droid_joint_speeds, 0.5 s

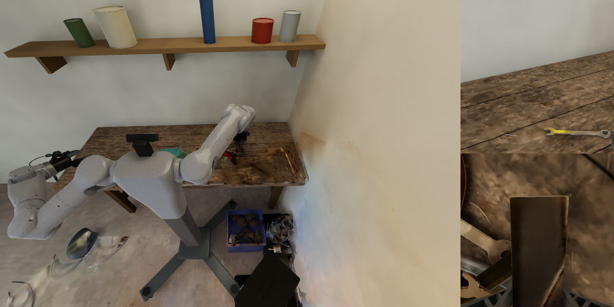R joints -156 55 94 -59 90 28 61, 437 -395 54, -13 16 -98, 60 -77 -21, 24. L joints 156 -46 -160 -91 -59 4 -72, 248 505 215, 84 -47 -26, -48 -88 3, 83. Camera -399 -332 942, 65 0 -76, -1 -100 -2

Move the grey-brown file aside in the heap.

[-0.22, 0.02, 0.06, 0.19, 0.05, -0.04, -0.39, 1.00, 0.00, 0.00, 0.00, 0.00, 0.00, 0.00, 0.00, 0.00]
